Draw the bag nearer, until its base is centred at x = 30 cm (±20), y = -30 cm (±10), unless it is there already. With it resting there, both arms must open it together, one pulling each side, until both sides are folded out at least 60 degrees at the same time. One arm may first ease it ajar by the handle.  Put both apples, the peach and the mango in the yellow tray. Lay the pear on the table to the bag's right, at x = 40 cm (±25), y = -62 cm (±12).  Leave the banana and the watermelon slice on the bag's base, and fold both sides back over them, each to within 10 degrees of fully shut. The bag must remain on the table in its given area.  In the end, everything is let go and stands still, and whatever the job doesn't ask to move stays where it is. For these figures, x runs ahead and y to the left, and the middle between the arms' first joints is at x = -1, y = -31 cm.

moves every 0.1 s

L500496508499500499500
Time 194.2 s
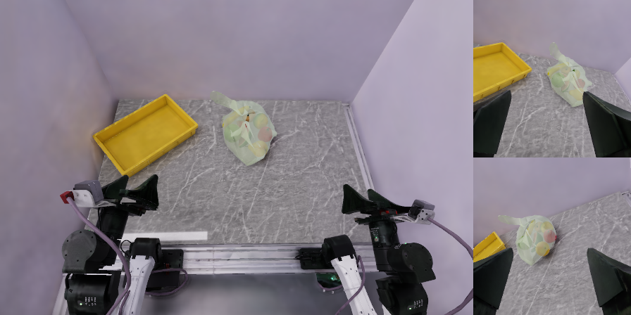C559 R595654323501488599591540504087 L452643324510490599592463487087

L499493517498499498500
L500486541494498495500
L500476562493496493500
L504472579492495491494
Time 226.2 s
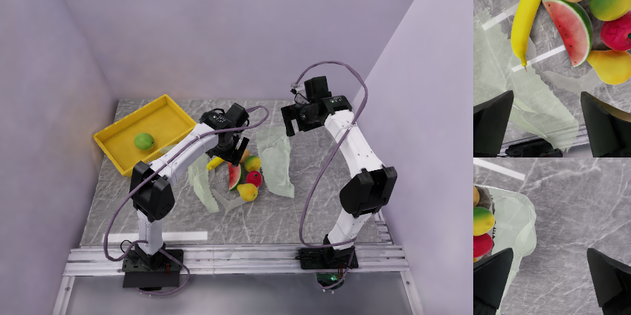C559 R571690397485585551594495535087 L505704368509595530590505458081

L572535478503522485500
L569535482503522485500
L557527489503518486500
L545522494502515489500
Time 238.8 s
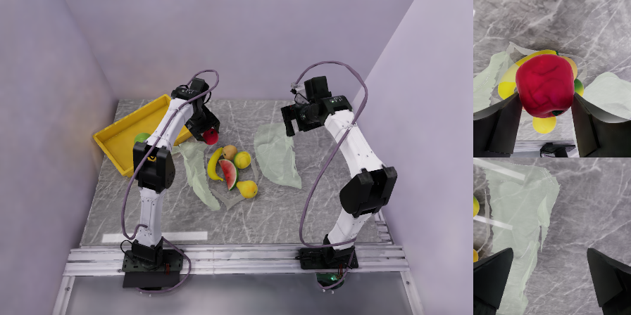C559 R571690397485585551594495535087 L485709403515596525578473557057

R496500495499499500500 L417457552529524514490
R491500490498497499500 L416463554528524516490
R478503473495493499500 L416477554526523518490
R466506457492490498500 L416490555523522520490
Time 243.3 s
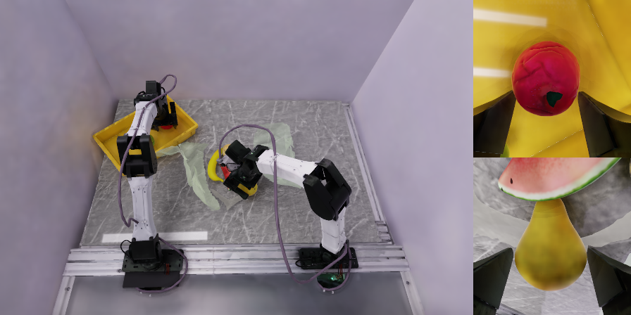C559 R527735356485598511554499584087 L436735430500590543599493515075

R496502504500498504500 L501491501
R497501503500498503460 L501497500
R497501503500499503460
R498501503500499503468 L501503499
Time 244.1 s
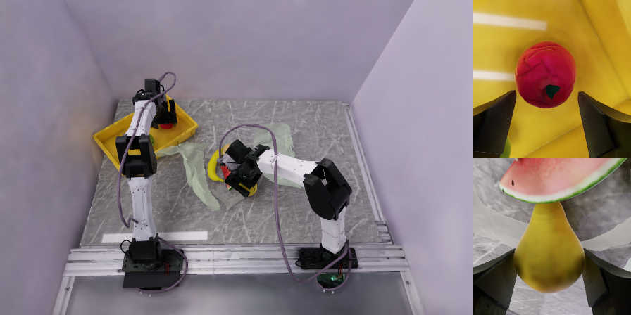C559 R526735356482598510552501585068 L436732431500589545599492515075

R499500502 L500486499501499500500
R499492502 L501463498504499500500
R499484502 L503446495505500500500
R499462501 L517427488510511504509
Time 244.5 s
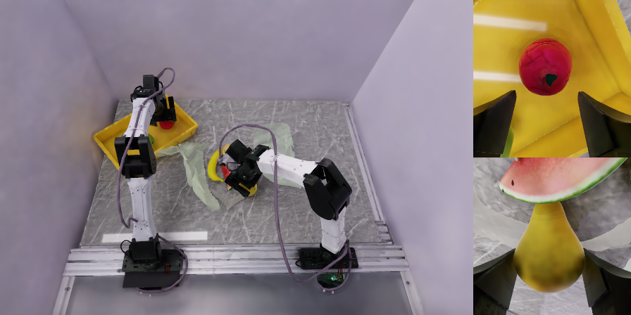C559 R526735356482598510552501585068 L436725431500588547599492515076

R500441501 L530414484514522509509
R505419502501501501490 L549432472509533512509
R512406500502503501490 L564457468502540514500
R528399497502505501490 L576493462492544516500
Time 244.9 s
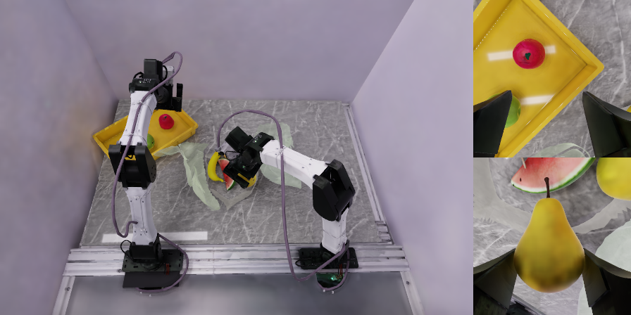C559 R524718360479597514553500585068 L449697425505580560599503487085

R540399494501507500490 L579521454483545518500
R557408493500509499490 L579529449479546519500
R568417494499510498490 L578525447480546520500
R584439494496510496490 L577525450483546520500
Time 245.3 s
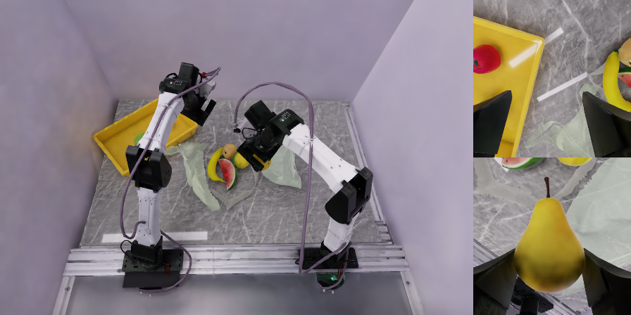C559 R537693365477595520562498579068 L476697412516588545582514444085

R592457496494509495490 L574534449484545520500
R596478496492507494490 L572544449485545521500
R595490497492506495490 L570547451488545520500
R588506497494504496490 L566546457491543518500
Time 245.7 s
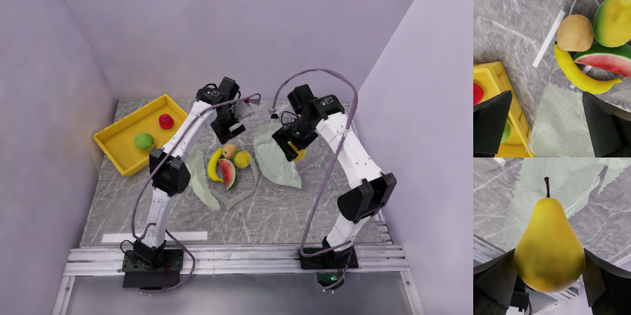C559 R567688370484597518572499569068 L502703397518594529545518413085

R583518496495503498490 L562544460493542517500
R574531498497502499490 L545539470494533514500
R567537506502502501490 L531534479494524512500
R550550509504500501490 L512526490495514509500
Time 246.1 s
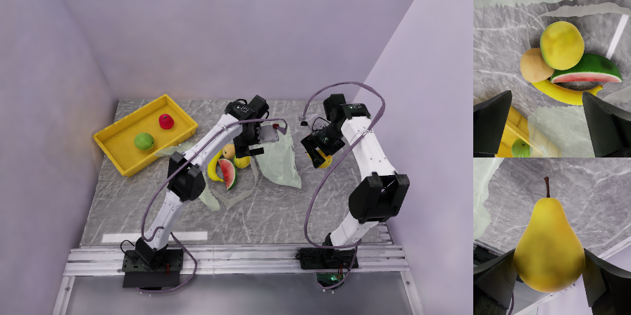C559 R593701369488599511578503562068 L519709388518596522512520403085

R537559511506499501490 L501521496496507507500
R517563512507497501490 L494520497495503506500
R504564513508497501490 L494520496495502506500
R498550516508497501490 L495520496495501505500
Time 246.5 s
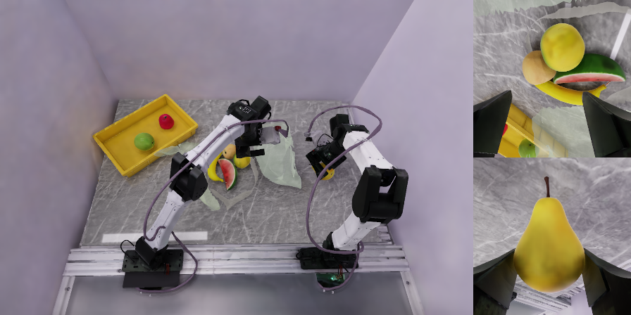C559 R601724368487599511578503562068 L519709388517596522508521402085

R497539516507498501490 L495520496495501505500
R497526515506499501490 L496519497495500504500
R497518511504499501490 L496518497495500504500
R497509507 L497513497497500503500
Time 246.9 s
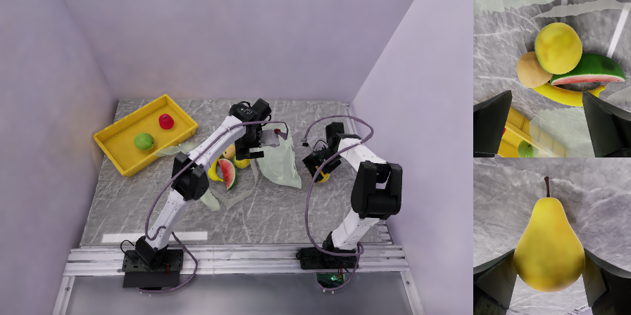C559 R601734371487598516578500563068 L519714387514597518506517402085

R496503504 L498505498
R496500500 L499498499
R496498498 L501494501
R496498496 L502491502
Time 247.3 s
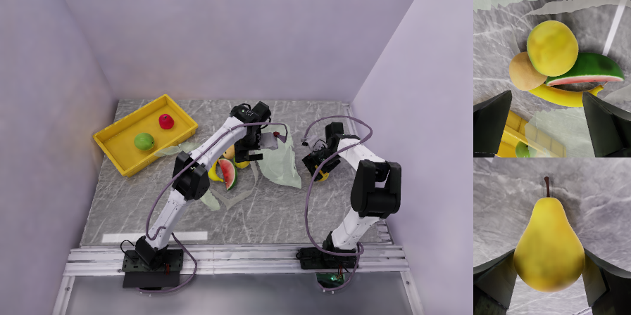C559 R601734373487597518578498563068 L518716386511598515506515401085

R496498496 L501492502
R497498496 L501492502
R498498495 L501492501
R498498496 L501491501
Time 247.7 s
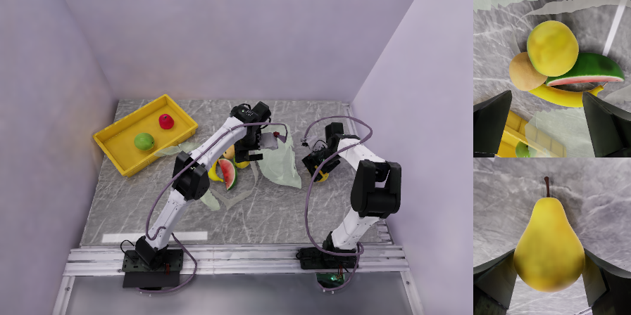C559 R600734372486598517577500563068 L518716387511598516506515401085

R499498498 L501492501
R499498500 L501494501
R499498502 L501498501
R500498503
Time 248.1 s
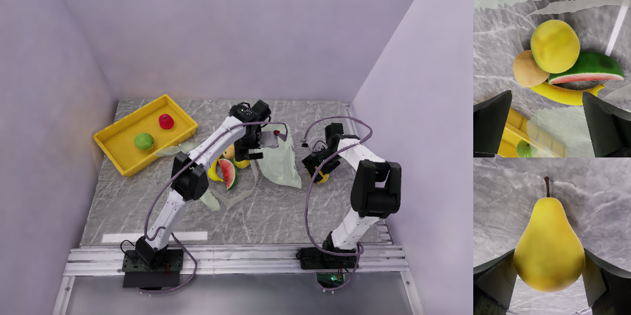C559 R600734371486598515577501563068 L518714387513598517506517402085

R500498504
R500498503
R500499502
hold
